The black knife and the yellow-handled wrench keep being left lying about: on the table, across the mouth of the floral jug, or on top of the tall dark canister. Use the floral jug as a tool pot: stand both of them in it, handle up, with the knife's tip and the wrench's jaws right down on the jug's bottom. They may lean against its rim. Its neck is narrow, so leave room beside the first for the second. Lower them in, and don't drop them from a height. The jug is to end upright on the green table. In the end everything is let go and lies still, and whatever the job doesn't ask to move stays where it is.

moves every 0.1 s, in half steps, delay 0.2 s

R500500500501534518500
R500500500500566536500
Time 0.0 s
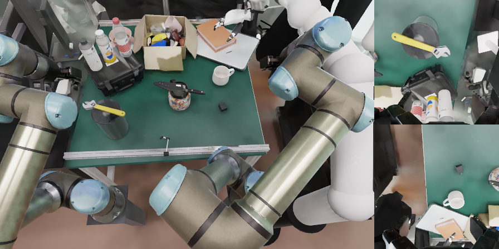C563 R582660390500588548400502497088 L396664380497589546400500494088

R500500500501592550500
R500500500501592550500
R500500500501592550500
R500500500501592550500
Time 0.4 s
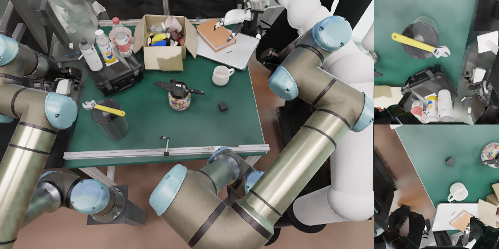C563 R582660390500588548409481536088 L396664380497589546400500494088

R500500500501590550500
R500498500501592550500
R500498500499590550500
R500498500499592550500
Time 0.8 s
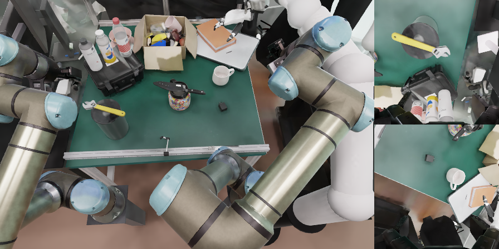C563 R582660390500588548453458578088 L396664380497589546400500494088

R500500500500558532500
R500500500501526512500
hold
hold
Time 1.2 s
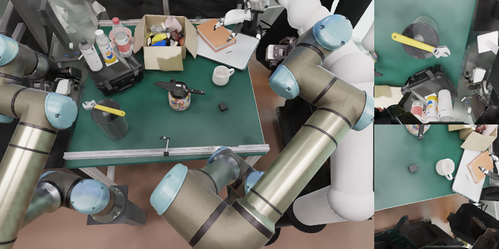C563 R582660390500588548506452588088 L396664380497589546400500494088

hold
hold
R493506510500500504500
R476522532497498512500
R445546566494498526500
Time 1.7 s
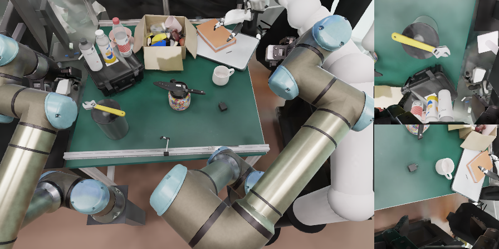C563 R582660390501588548505452588088 L396664380497589546400500494088

R409574592488498535500
R370598605481498543500
R335620601475498544500
R304634587469498544500
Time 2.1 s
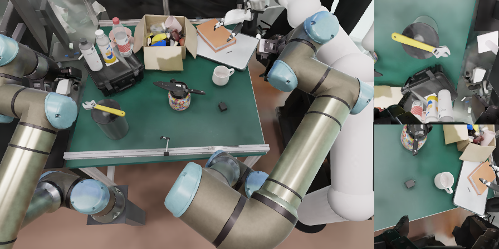C563 R571669402486589544512458590088 L396664380497589546400500494088

R289640562463498540500
R287638533462498533500
R307626507462500525500
R344602491469500516500
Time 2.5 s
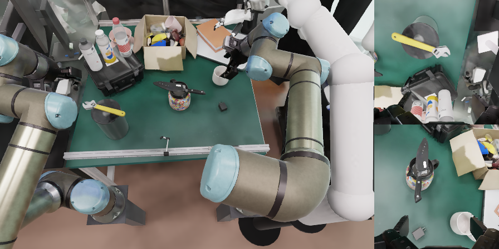C563 R536692417462589525519481596088 L396664380497589546400500494088

R401566489479500509500
R456530493492500503500
R490508497
hold
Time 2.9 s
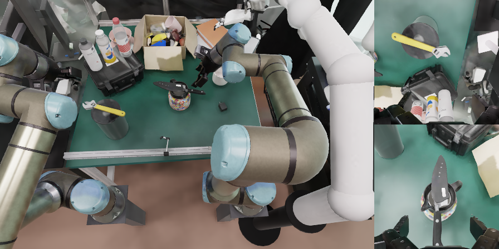C563 R511709416453588510520499598088 L396664380497589546400500494088

hold
hold
R498512502500500502463
R498524502500500500463
R498534502500502500465
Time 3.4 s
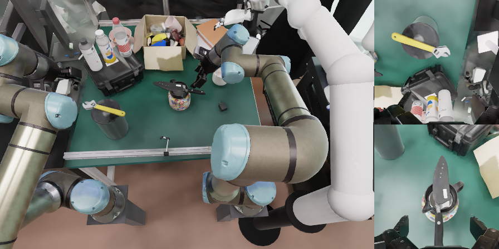C563 R510710416453588510520500598087 L396664380497589546400500494088

R498534502500502500483
R498532502
R498532502
R498532502
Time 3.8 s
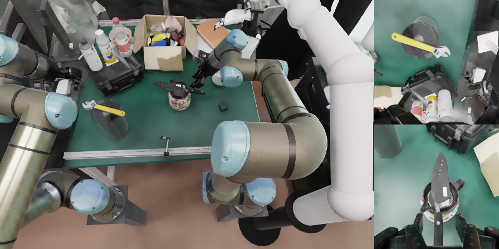C563 R510715416453587511521500598051 L396664380497589546400500494088

R498534502
R496534502498502500500
R496532502
R496532502
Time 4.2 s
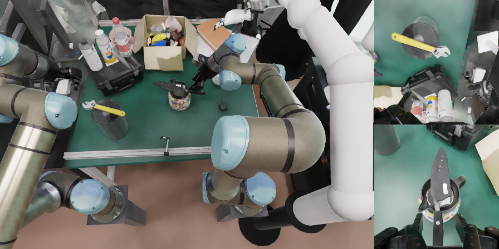C563 R509720417452587511521500598051 L396664380497589546400500494088

R498532502
R498536500
R498536500500502500500
R498532500
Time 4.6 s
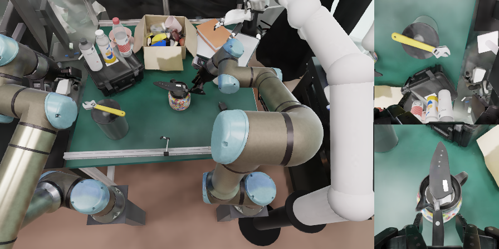C563 R509726417452587511522500598051 L396664380497589546400500494088

R494528502
R492526501
R490522501
R494518502
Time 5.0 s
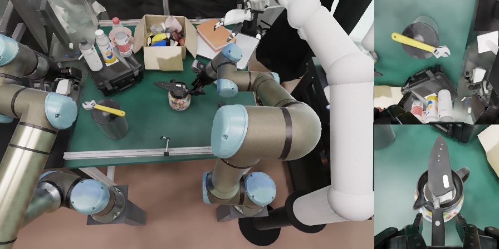C563 R508731418452587511523500597051 L396664380497589546400500494088

R496512500
R498510500
R498506498500500500460
R498504500500500500460
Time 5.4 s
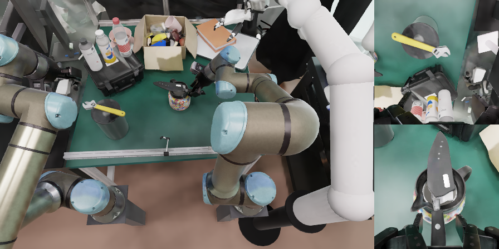C563 R507734418452587511523500597051 L396664380497589546400500494088

R500502498500500500460
R500500500500500500468
R500500500500500500480
R500500500500500500480
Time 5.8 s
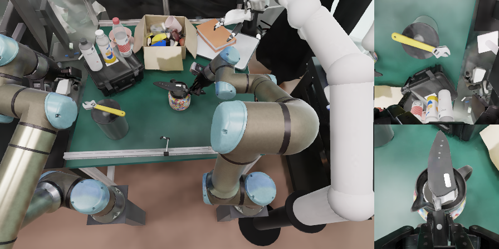C563 R507734418452587511523500597021 L396664380497589546400500494088

R500500500500500500480
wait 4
R500488500 L500500500500504502500
R500476500 L500500500500508504500
R500474500 L500500500500508504500
R500474502511490493490 L500500500500510504500
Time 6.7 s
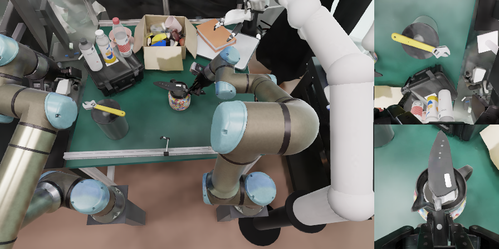C563 R507734418452587511523500597021 L396664380497589546400499496088

R500474502519478487490 L500500500500510506500
R498466502527470482490 L500500500499514508500
R498468502527470482490 L500500500499512508500
R496468500527470482490 L500498500500514506500
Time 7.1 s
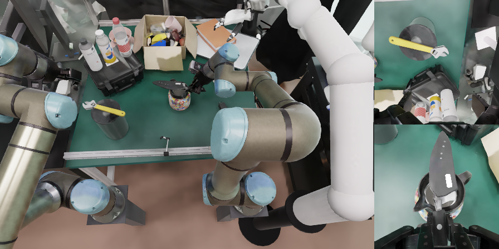C563 R507729418456589513515493599020 L396664380497589546400496502088

R496470500527470482490 L500498500500512506500
R496470498527470482490 L500498500500514506500
R496470500527470482490 L500500500500514506500
R496470498525470482490 L500500500499514508500
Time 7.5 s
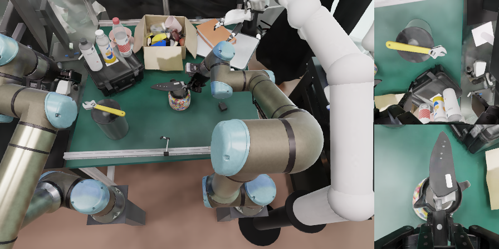C563 R507724418463590521494475597020 L396664380497589546401492510088

R496470500527470482490 L502498502500512506500
R496470498527470482490 L500498502501512508500
R496470500527470482490 L498498500502514506500
R496470500527470482490 L500500500499514508500
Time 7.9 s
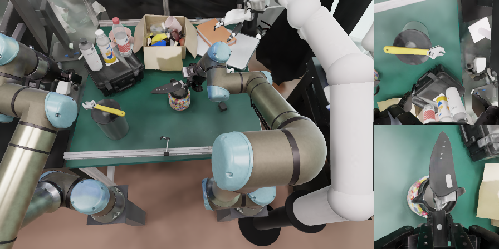C563 R506718418468590530473461588020 L396664380497589546403488519088

R496470500527472482490 L500500500500514506500
R494470498527472482490 L502500500500512506500
R494468498525470482490 L500498500500512506500
R494468500527470482490 L500500500499512508500
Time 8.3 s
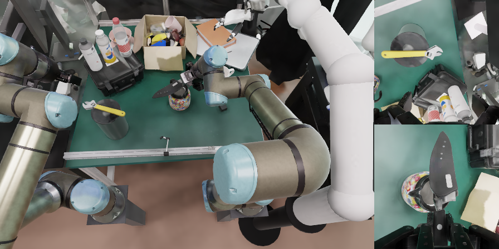C563 R505713417472588539453452574020 L396664380497589546405483527088

R496468500527470482490 L500500500499514508500
R496470500527470482490 L500500500499514508500
R496470498525470482490 L500500500500514506500
R494470500527470482490 L500500500500514506500
